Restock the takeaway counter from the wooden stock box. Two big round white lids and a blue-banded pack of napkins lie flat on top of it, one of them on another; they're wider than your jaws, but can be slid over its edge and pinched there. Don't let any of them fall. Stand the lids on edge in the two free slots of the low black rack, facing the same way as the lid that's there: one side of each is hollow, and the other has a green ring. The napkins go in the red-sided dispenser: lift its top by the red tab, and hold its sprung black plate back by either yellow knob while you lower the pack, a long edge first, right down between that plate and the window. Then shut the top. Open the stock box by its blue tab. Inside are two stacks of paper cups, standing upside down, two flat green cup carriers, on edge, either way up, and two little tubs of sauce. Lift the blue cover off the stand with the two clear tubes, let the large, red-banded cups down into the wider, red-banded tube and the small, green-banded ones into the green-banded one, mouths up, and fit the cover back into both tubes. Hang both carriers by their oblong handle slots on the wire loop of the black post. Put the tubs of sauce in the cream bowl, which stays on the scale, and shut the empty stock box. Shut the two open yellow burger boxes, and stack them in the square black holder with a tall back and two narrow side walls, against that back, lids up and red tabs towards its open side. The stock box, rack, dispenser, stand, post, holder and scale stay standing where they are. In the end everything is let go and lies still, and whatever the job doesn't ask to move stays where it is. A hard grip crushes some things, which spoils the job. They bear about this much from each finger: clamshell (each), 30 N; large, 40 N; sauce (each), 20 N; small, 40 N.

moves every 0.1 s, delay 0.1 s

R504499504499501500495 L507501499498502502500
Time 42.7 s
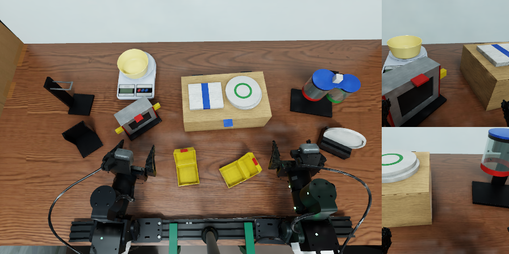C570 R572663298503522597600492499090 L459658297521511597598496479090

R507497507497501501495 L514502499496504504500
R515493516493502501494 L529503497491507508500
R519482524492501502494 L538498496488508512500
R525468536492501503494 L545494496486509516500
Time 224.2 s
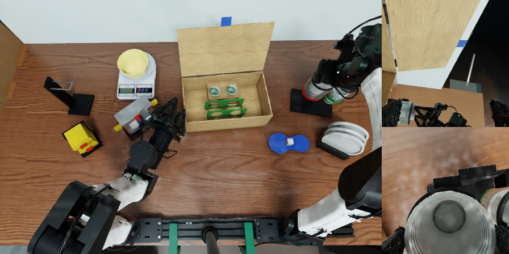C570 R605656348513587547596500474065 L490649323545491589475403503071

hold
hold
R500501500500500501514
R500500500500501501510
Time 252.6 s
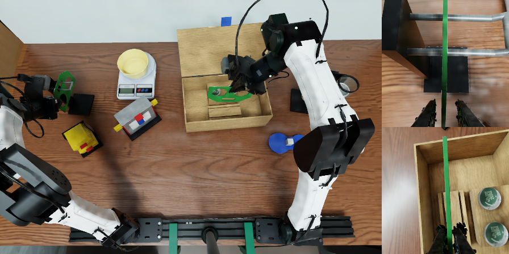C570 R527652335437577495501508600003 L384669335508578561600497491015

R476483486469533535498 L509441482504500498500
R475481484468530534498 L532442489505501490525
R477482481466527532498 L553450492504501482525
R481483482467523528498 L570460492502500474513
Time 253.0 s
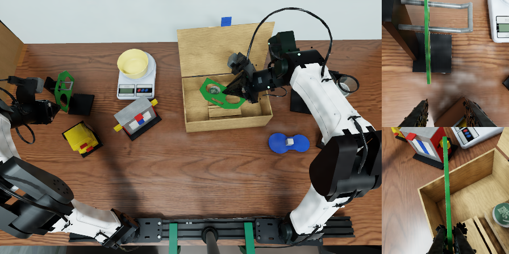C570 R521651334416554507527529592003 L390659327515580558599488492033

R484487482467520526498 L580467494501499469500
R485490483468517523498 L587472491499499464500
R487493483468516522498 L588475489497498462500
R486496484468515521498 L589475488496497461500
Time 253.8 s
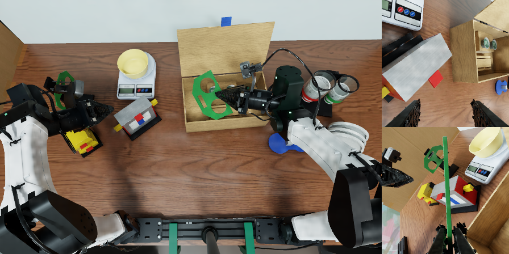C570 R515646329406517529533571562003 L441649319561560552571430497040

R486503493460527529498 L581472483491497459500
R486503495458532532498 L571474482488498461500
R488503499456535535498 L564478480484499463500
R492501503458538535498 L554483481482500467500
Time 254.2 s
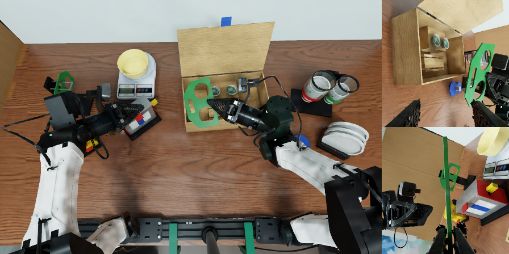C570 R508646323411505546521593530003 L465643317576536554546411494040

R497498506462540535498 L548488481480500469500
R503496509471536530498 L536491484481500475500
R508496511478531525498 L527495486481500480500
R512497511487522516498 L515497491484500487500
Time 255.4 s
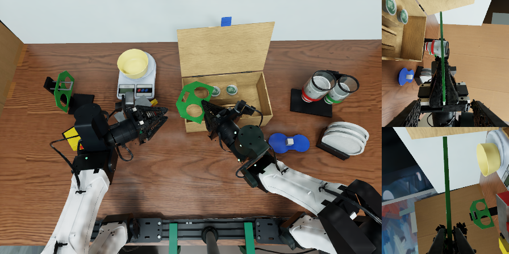C570 R505646323440503580485598484003 L482639311585517549513401511040

hold
hold
L502500501499501500500
L505501502
L510503505498503500500
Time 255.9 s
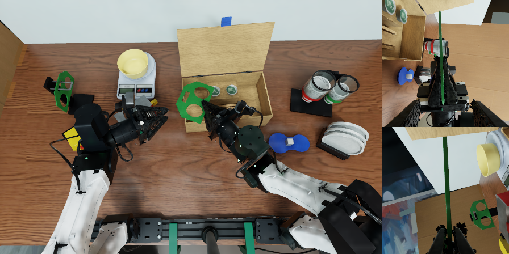C570 R505646323441503580484598485003 L483639311586517549513401511040

L514505507496505499500
L515507510495506499500
L515503512496505499500
L510497511499504499500
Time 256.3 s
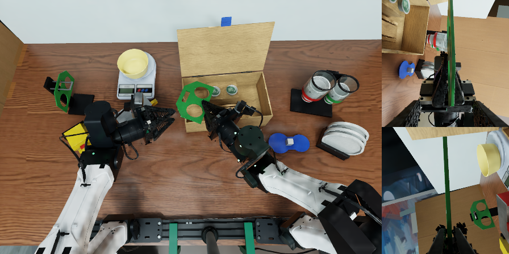C570 R505646323441503580484598485003 L488642312588519543514402515040

L509496510499503500500
L508497509499503500500
L509497509499503500500
L507499509499503500500
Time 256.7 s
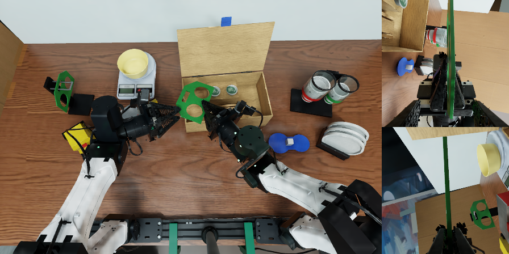C570 R505646323441503580484598485003 L491642313590519539514402515040

L507498509
L508498509499503500500
L507497509
L504497509
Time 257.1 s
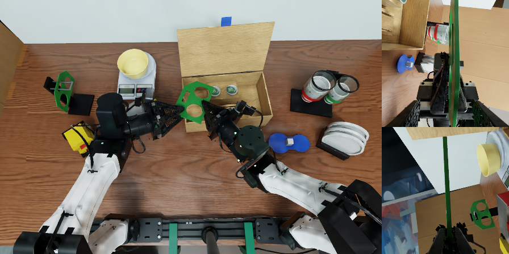C570 R505646323441503580484598485003 L493643314591520536514402516040

L502497507
L501497507
L500496507
L500497507500500500491
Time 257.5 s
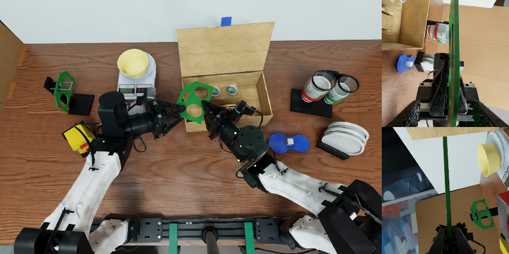C570 R505646323441503580484598485003 L494643314591520535514402517040

L500497505500500500491
L500499502500500500482
L500500501500500500482
L500501500499500500484
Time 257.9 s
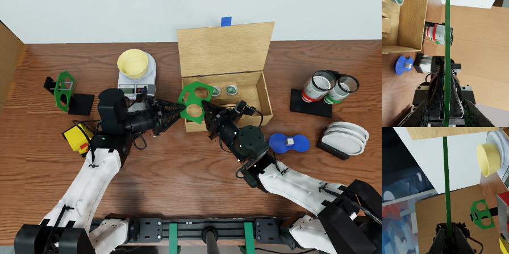C570 R505646323441503580484598485003 L494642315591519535514402516021

L500501500499500500488
L500500500500500500491
hold
hold
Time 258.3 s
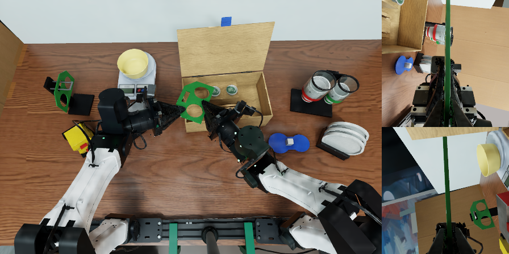C570 R505646323441503580484598485003 L494642316592519535514402516003

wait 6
R500500501500500500523
R500500500500500500523
R500500500500500500515
hold
hold
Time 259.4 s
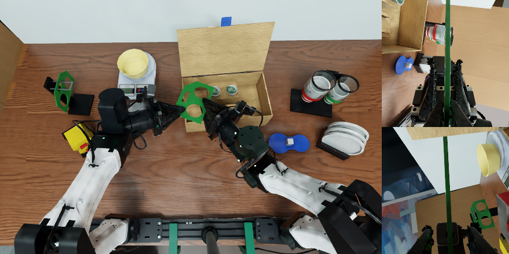C570 R505646323441503580484598485024 L494642316592519535514402516003

hold
L496500499
L492500499
R504499494 L482496500502498502498
R509499487 L473491502505498503498
R521501476 L461483517515494511498
R531501469500501498500 L452479531524489519498
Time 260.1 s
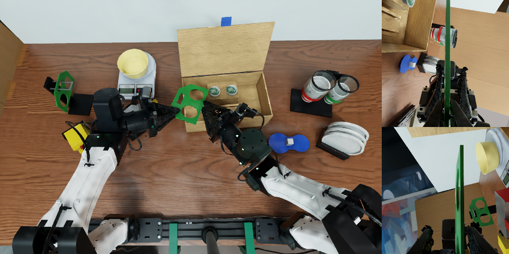C570 R507645320440502580484598485024 L489644316590523537516404522003

R540513472499499487520 L443483541530488528498
R546523479498496477520 L436495546530487534498
R551529488499493467510 L430509544527488539498
R549531489501488461500 L426514540524489543498
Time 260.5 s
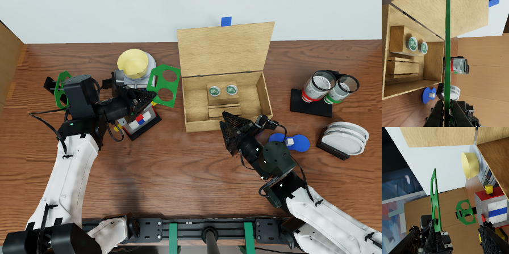C570 R522650311442515580499598480044 L471640328576534555537407505003

R550534489502484456500 L422516532520492545498
R550531490503481453500 L420517527517494547498
R553523493506478451500 L418520519513497547498
R556518497508476449500 L417522513509499547498
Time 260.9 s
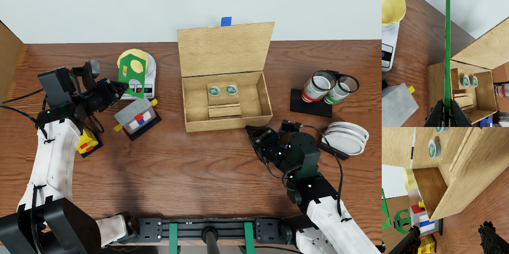C570 R543667306451551571543585469044 L447646338552551569571430498003

R560521498508475447500 L417525505504502546498
R564527499506476445500 L418526500500504546498
R567532499503477444500 L421530494497506543498
R571534499501480442500 L425533491494507540498
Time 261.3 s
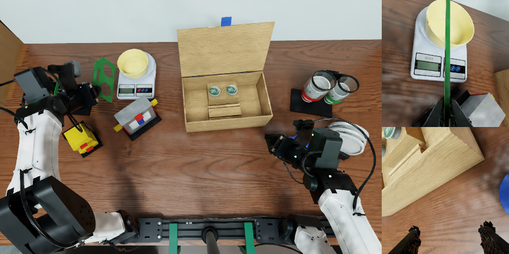C570 R564676304469570564583553483044 L422655340526566570594466497003

R561529498499484451500 L438528490494507531498
R550525496497488460500 L449521491495506524498
R530522492495492475500 L465508495497505515498
R517518492494496486500 L476501498499504509498
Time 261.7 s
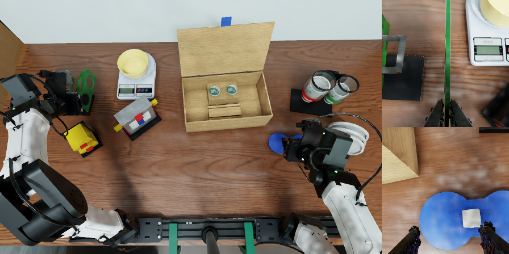C570 R581682305494577564600509498044 L404665338509576565600493494003

R509512494495498494500 L486497499500503505498
R506510495496500497500 L492498499500502503498
R505509496496501499500 L494498498
R504509496496502500500 L495499498
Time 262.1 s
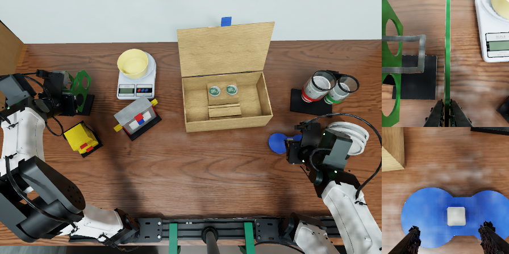C570 R583684304498578563600500502044 L400665338507576564600499491003

R503508496497502501500 L495499498
R501505497 L495499498
R500503498 L495499499
L497499500
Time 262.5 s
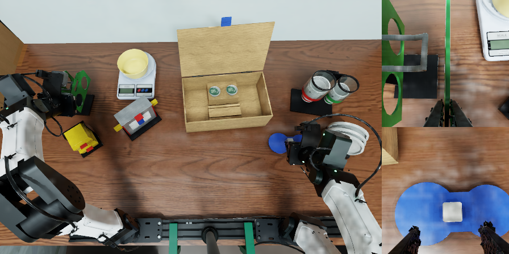C570 R584686303499579561600500501044 L399665337506577564600499491003

hold
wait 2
L499501500
L498501500
L497502501
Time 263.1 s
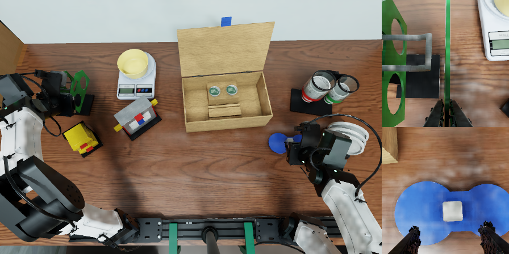C570 R584686303499580560600500501044 L399665337506577564600500491003

L497502501501500500498
L499502501
hold
L500500501
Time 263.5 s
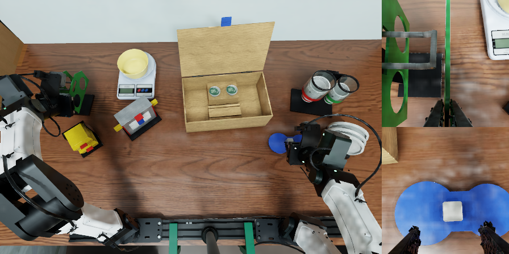C570 R584686303499580560600500501044 L398665337506577564600500491003

L499500502
L497501502
L495501502
L494500502
L494498503
L496498504
